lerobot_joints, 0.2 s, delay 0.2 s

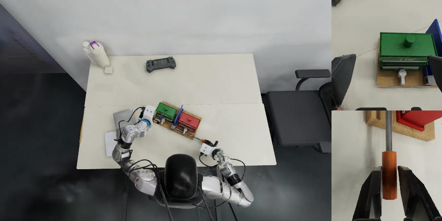R joints 13 -59 5 -36 0 21 24, 231 -174 38, 65 34 -68, 76 -34 55, 16. L joints -57 58 -7 -12 -100 73 38, 359 124 191, 73 -32 -60, -39 -92 1, 79. Camera 36 51 1104, 34 2 -94, 3 -100 -1
{"right_j1.pos": 12.9, "right_j2.pos": -59.0, "right_j3.pos": 5.0, "right_j4.pos": -35.6, "right_j5.pos": 0.1, "right_j6.pos": 21.2, "right_j7.pos": 24.0, "right_grip.pos": 20, "left_j1.pos": -57.0, "left_j2.pos": 57.8, "left_j3.pos": -6.7, "left_j4.pos": -11.9, "left_j5.pos": -99.9, "left_j6.pos": 72.6, "left_j7.pos": 38.1, "left_grip.pos": 99}

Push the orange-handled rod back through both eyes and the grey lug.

{"right_j1.pos": 8.0, "right_j2.pos": -57.8, "right_j3.pos": 10.0, "right_j4.pos": -38.5, "right_j5.pos": -2.0, "right_j6.pos": 28.0, "right_j7.pos": 23.0, "right_grip.pos": 0, "left_j1.pos": -57.0, "left_j2.pos": 57.8, "left_j3.pos": -6.7, "left_j4.pos": -11.9, "left_j5.pos": -99.9, "left_j6.pos": 72.6, "left_j7.pos": 38.1, "left_grip.pos": 100}
